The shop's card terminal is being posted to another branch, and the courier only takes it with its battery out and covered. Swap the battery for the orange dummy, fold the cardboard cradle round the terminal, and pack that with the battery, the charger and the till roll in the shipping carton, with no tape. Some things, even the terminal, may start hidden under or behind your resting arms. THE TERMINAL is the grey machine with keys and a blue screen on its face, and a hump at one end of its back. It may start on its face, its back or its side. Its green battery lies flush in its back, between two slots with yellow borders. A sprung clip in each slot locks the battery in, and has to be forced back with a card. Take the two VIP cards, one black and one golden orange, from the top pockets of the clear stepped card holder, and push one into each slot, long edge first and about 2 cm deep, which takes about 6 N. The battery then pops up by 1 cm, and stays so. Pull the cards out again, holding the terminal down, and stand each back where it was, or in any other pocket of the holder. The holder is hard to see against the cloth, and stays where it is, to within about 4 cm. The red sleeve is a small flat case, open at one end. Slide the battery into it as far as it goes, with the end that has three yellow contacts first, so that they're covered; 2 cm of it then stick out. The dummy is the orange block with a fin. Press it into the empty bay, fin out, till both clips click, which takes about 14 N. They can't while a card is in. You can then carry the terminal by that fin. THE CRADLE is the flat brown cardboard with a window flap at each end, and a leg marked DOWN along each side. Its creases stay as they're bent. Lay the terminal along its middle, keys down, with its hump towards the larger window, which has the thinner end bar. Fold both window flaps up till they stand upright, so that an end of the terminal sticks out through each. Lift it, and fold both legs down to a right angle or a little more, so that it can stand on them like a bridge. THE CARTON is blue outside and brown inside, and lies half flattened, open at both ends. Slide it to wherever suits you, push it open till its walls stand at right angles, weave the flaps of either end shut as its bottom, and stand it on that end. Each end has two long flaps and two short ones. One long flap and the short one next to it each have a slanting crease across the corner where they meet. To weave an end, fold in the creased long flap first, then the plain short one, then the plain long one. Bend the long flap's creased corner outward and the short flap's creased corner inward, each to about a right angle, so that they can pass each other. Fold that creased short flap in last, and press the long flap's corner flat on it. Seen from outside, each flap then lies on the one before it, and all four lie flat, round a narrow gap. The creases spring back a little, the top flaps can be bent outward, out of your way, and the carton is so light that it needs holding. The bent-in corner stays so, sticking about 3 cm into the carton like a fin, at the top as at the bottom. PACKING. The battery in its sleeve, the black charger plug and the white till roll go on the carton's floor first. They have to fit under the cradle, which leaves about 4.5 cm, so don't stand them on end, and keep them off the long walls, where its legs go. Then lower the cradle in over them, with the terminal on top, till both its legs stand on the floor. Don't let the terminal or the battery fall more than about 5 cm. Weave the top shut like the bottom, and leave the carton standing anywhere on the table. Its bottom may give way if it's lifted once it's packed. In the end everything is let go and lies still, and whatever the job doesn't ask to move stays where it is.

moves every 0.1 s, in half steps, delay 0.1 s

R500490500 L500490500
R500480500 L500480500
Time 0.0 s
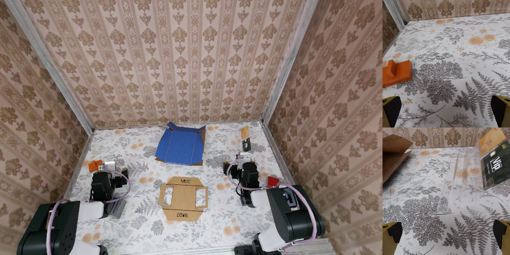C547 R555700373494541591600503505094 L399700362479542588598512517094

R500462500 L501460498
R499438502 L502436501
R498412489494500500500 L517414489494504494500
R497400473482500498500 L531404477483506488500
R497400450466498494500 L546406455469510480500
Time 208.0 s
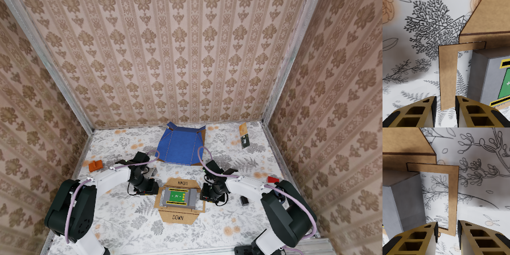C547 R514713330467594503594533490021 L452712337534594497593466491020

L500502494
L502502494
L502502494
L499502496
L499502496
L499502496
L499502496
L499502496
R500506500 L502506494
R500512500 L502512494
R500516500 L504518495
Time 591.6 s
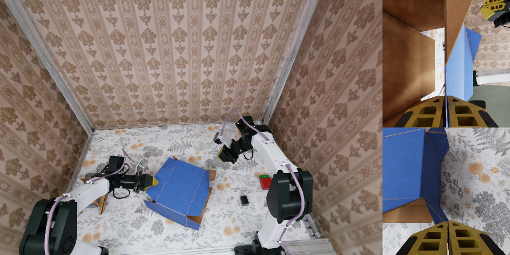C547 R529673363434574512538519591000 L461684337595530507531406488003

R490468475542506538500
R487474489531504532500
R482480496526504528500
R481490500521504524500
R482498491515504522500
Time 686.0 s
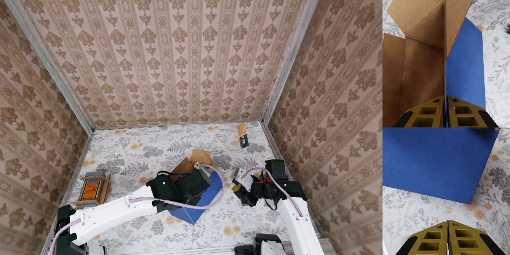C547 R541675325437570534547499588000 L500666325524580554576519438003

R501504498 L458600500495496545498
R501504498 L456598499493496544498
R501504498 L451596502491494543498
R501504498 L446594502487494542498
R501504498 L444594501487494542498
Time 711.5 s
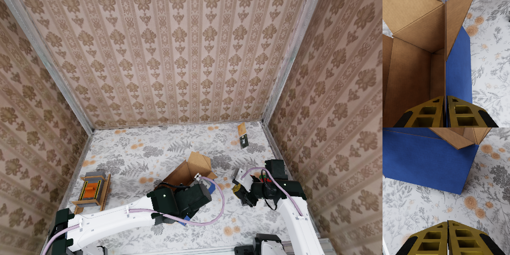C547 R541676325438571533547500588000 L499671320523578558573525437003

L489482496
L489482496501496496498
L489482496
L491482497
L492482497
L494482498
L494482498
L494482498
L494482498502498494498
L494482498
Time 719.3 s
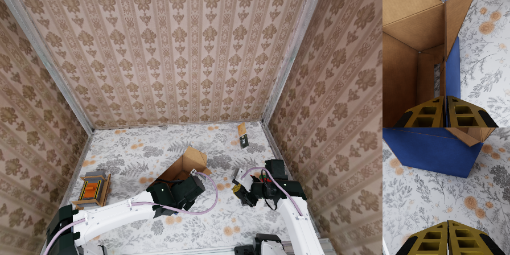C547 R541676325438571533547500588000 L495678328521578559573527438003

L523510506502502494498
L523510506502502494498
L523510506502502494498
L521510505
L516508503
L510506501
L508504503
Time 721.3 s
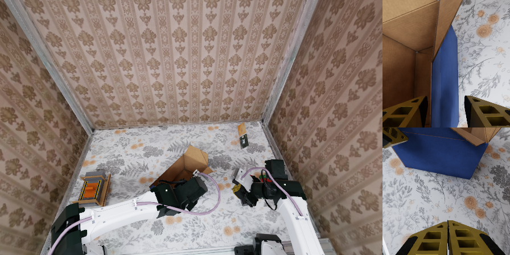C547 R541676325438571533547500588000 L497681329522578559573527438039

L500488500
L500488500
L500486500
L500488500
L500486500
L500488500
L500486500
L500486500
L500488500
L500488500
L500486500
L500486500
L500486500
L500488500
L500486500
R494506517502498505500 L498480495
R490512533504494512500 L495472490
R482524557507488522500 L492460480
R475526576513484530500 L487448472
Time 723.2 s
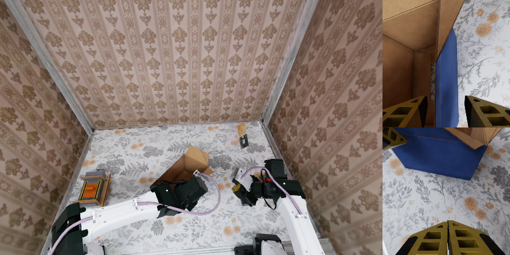C547 R541676326437570533547501588000 L497681329522578559573527437039

R476520579519484530500 L485442469
R474512584525484530500 L478412477502498494500
R473504588532482535500 L474384484505496493500
R475506582528484533500 L470380489506494494500
R474508578527484533500 L461380497508496496500
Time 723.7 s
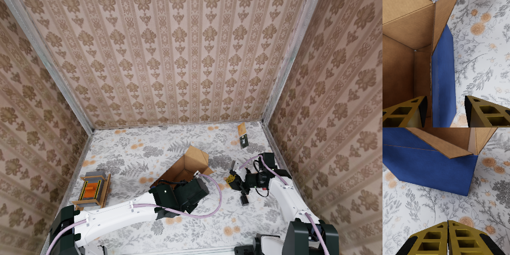C547 R536685340423558527539509592000 L498674325523578558572526435039

R475502576529484532500 L450386503508496503500
R474504578527482533500 L443384511511498506500
R481494559523486525500 L448408509509498505500
R481486565527486526500 L431416520512498508500
R478482573530484528500 L420418527516500510500
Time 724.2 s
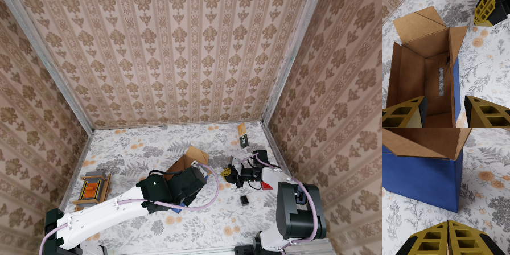C547 R533692351413544524531510594000 L496659327525576560572526436039

R475492582529482532500 L413406537520500509500
R470498572523484530500 L409424542524502509500
R464492559522484527500 L408452544527504508500
R462486552521486524500 L412484543526504509500
R464480542517490519500 L430514541525504507500
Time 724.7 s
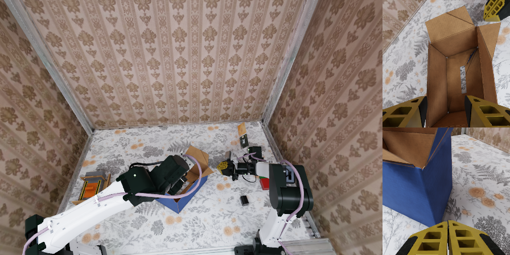C547 R530696362407530522525506597000 L484652334522573565570534438039

R466482530514492514500 L454524539525506502500
R469480521511494510500 L469522534522506497500
R476486515508494507500 L482500527522506493500
R478494509504496506500 L492486523521504488500
R476500506502496505500 L498484518519504488500
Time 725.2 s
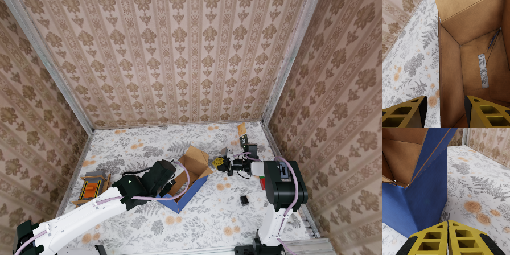C547 R524694368405523521522501598000 L472667339516571569565545439039

R475502506502496505500 L497486514515502488500
R477506505 L493486513512502489500
R482508504 L494482511512502489500
R484510503 L495480509512502489500
R484512503 L494482504510502491500
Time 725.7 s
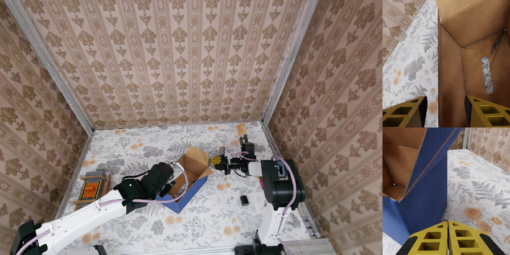C547 R521693369404521520520499598000 L472670342518567572565546440039

R482514502 L493490502506502494500
R480516502 L491494501506502496500
R482516502 L493492502506502496500
R488516504 L493484502506500494500
R492516504 L495478502506500494500
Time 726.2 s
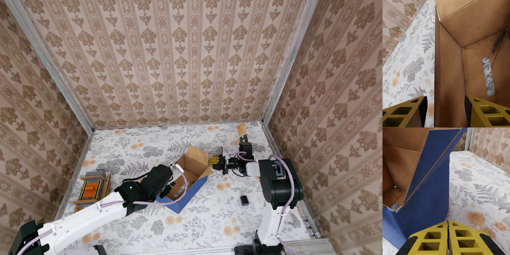C547 R519693369404520518518500598000 L472673342519566572565547440039

R496516505 L495474502506500494500
R497516503 L496474501506500494500
R495516502 L495474502505500493500
R495516502 L495474502505500493500
R495516502 L496474501506500494500
R495518502 L496474501506500494500
R495518502 L496474501506500494500
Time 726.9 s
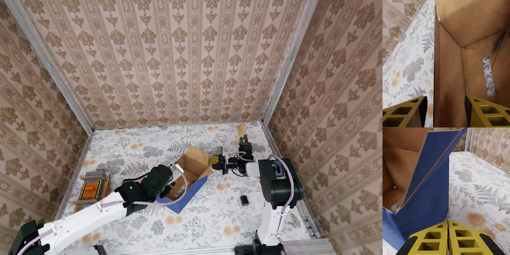C547 R518693369404520518519500598000 L472674342519566572565547440039

R497514503 L496474501506500494500
R499510504 L496474501506500494500
R499510504 L496474501506500494500
R499510504 L496476501505500493500
R499510504 L495480502504500495500
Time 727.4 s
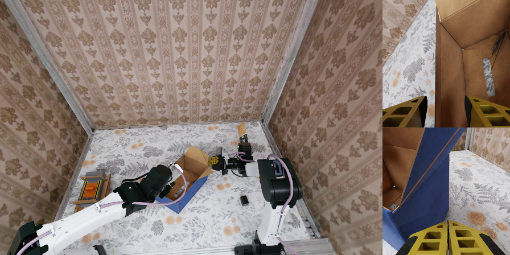C547 R518694369404520518519500598000 L472672342519565573566547441039

R499510504 L497490503
R499510504 L499496502
R497508501
R497504501
hold
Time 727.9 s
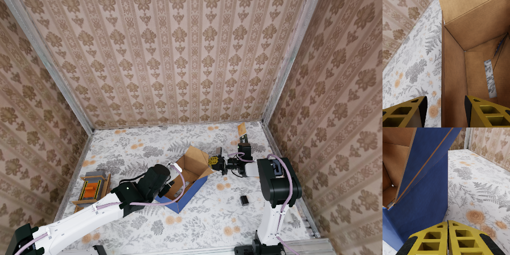C547 R518695369404521519520500598000 L471671342520564574566547441039

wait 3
L502496501
hold
hold
L503504510
L504510518
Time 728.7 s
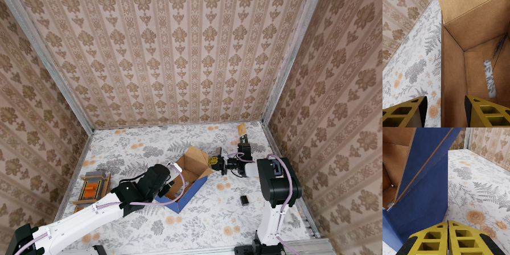C547 R518695369404521519520500598000 L471671342520564574566546441039

L508518526
L511528529
L512532521
L512534519
L510532519
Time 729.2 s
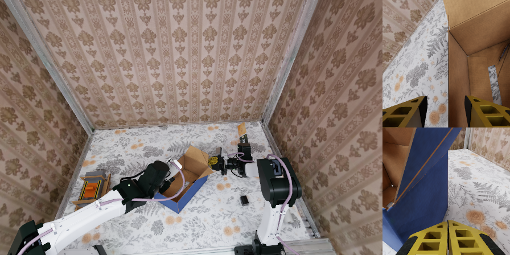C547 R518695369404521519520500598000 L471671346521563575568546442039

L510534520
L507534517
L507534515
L508532513495500502500
L507536515
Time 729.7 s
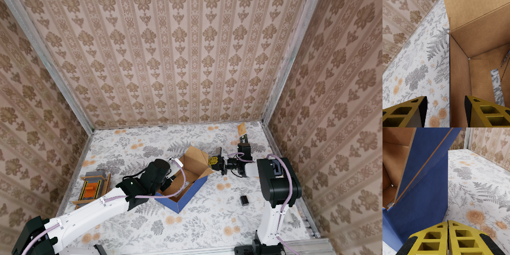C547 R518695369404521519520500598000 L472673349522562575568546443039

L507532511495500502500
L506528506
L505524504
L504524501496500505500
L504526501494500504500
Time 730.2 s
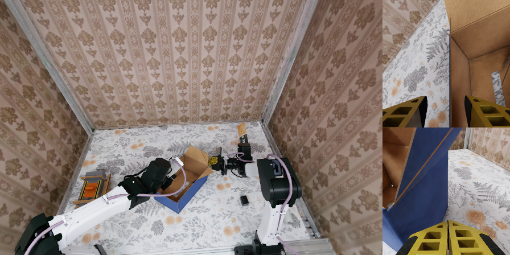C547 R518695369404521519520500598000 L473674351522562575568545443039

L502526501494500504500
L502526501494500504500
L502526501494500504500
L502526501494500504500
L502526501494500504500
L502524501496500505500
L500516500
L500508500
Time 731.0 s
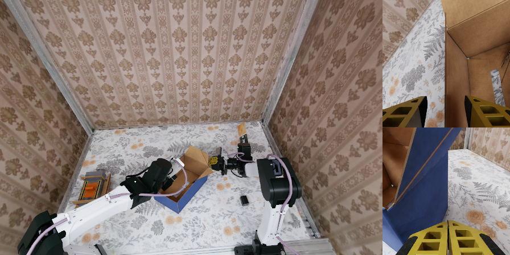C547 R518695369404521519520500598000 L473677351521564574567545442039

hold
L502500501500500500460
L502502501500500500460
L502502501500500500483
hold
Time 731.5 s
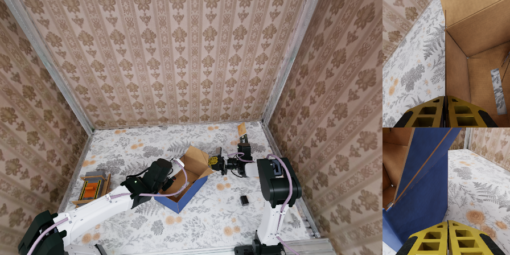C547 R518695369404521519520500598000 L473677351521564574567545441002

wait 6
R497500497
R494500494
R491500490
R491498490
R490494492
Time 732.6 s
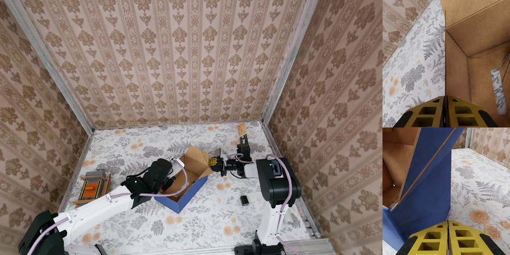C547 R517696368404521518519501598000 L473677351521564574567546441003

R491490495
R491488495
R491486495
R492484493506502500500
R493482491506502500500
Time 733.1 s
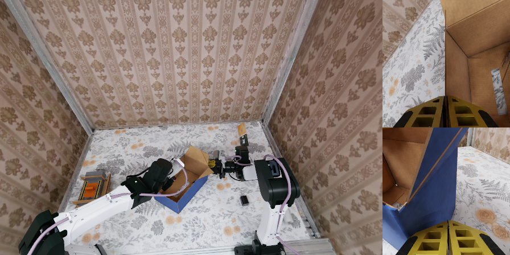C547 R515698366404522519520503598000 L473677351521564574567546441003

R492480487506500500500
R490476486508500501500
R488472485508498501500
R488468487509498503500
R488468487509498503500
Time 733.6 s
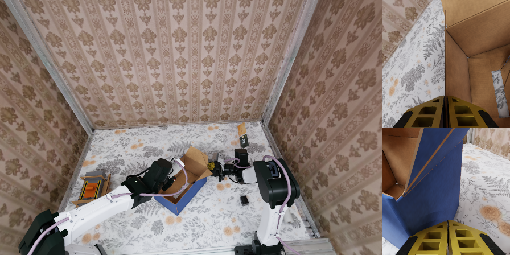C547 R514699363405523519521504598000 L473678351521564574567546441003

R488468487510498501500
R488466487510498501500
R488466487510500501500
R489466488510500501500
R489466490512498502500
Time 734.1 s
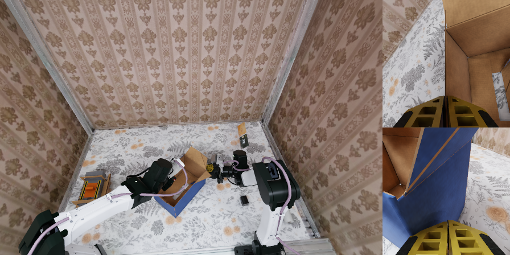C547 R512700361405523519521505598000 L473678351521564574567546441003

R489468490511498504500
R486468486511498504500
R487468489509496503500
R491466495510498501500
R494466498510498501500
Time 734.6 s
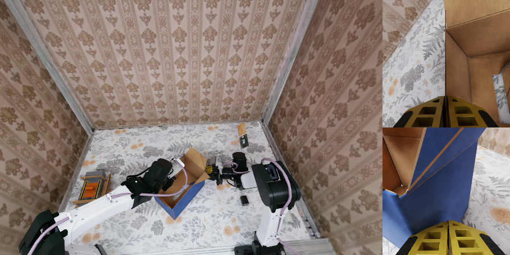C547 R511700359405523520521504598000 L473678351521564574567545441003

R494466498510498501500
R494468498509498503500
R494470498509498503500
R494470498509496503500
R494470498509496503500
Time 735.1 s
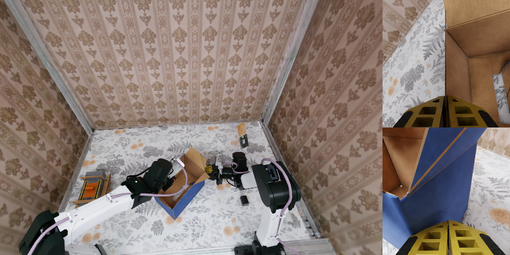C547 R511699359405523520522504598000 L473678351521564574567545441003

R494470498509496503500
R494470498510496501500
R494470498509496503500
R494470498509496503500
R494470498509496503500
R494470498510496501500
R494470498509496503500
R494472498509496503500
R495476496508496503500
R495476496508496503500
R495476496508496503500
R494476498508498503500
R495476496508496503500
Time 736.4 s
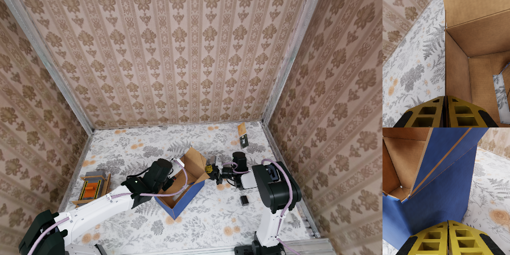C547 R511698359405522520521503598000 L473678351521564574567545442003

R497478497508498503500
R498482499506498502500
R499484497506498502500
R499484497
R498484499
R499484497
R499484497
R499484497
R499484497
R499484497
R499486497
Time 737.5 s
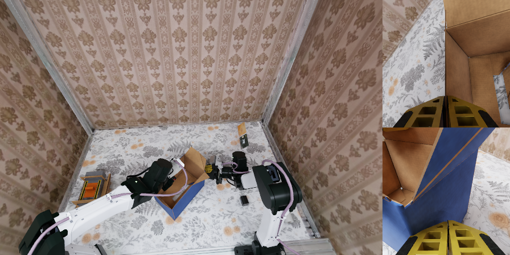C547 R511697359405522520521502598000 L473678351521564574567545442003

R499492497
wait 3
R502500501
R506500502
R509500505
R511500506
R516500508
R518498509
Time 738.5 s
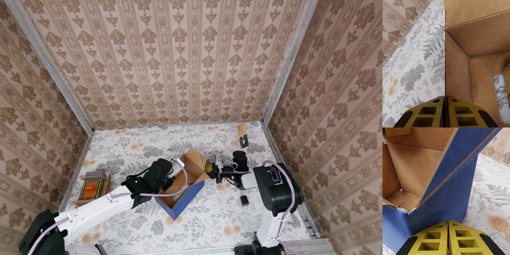C547 R511695359404521520521500598000 L473678351521564574567545442003

R532498511
R545496516
R550492520
R549488517
R536490513
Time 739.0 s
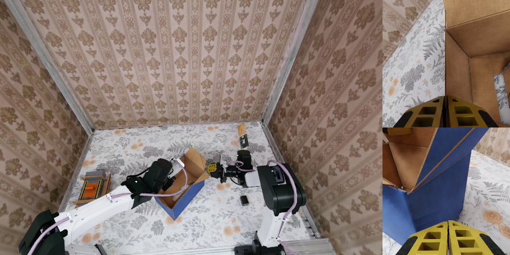C547 R516695360404520520521500598000 L473678351521564574567545442003

R531494507
R530496506
R531494509
R530492511
R528490510
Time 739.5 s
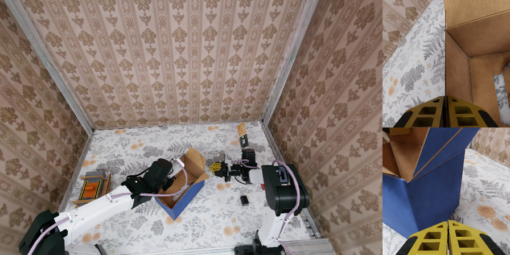C547 R521695361404521520520500598000 L473678351521564574567545442003

R527490508
R527490508
R523492506
R517492506
R513492505
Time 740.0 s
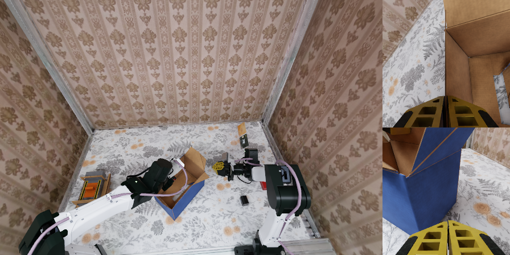C547 R524694361404521519520500598000 L473678351521564574567545442003

R511492506
R510490508
R511490510
R511490510
R511490510
R512490508
R512490508
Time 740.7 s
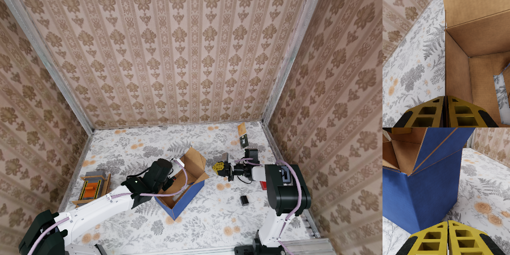C547 R524694361404521519519500598000 L473678351521564574567545442003

R509494505
R507496505
R507496505
R507496505
R507496505
R507496505
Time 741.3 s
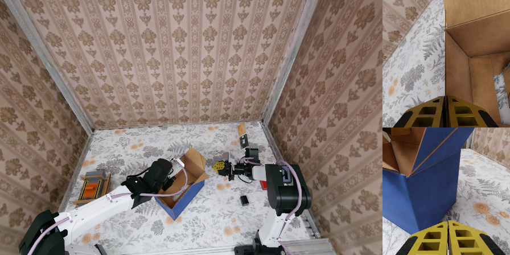C547 R525694361404521519519500598000 L473678351521564574567545442003

R505496504
hold
hold
hold
hold
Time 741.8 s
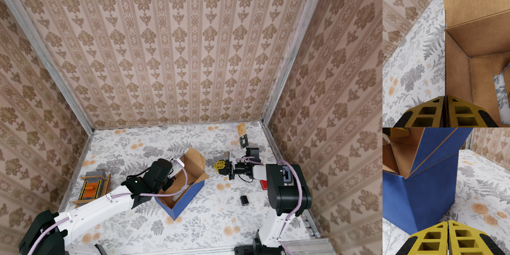C547 R525693362404520519520500598000 L473678351521564574567545442003

L497498501494500494498
L495498502489500488498
L492498506482500479498
L492498506474500472498
L496498505468500465498
L500498500465502462498
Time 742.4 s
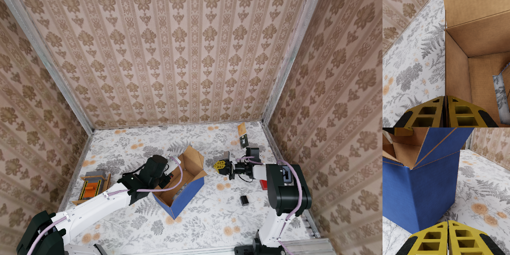C547 R525693362404520519520500598000 L471677353525567570571537440003

L503498497463504459498
L505500498463504459498
L506500496463504459498
L508502496462504459498
L510504497462504459498
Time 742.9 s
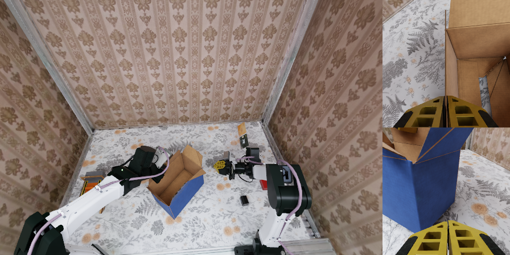C547 R525693362404520519520500598000 L468677355540571558577509436003

L510506501462504459498
L512506502462504459498
L512508502462504459498
L513508500462506459498
L513510500462506459498
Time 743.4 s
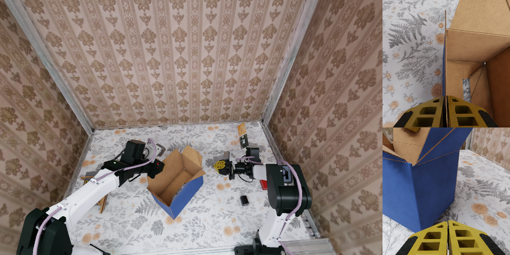C547 R525693362404520519520500598000 L466677356553570547577483438003

L510510501462506459498
L510512501463506459498
L510512501463506459498
L508512501463506459498
L508514503463506459498
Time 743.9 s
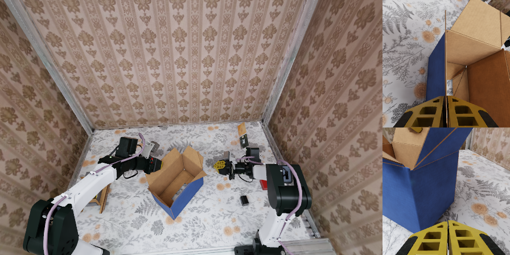C547 R525693362404520519520500598000 L464678357570563533568452445003

L505514504463504459498
L505516504463504459498
L505516504463504459498
L506516502463504459498
L506518502463504459498
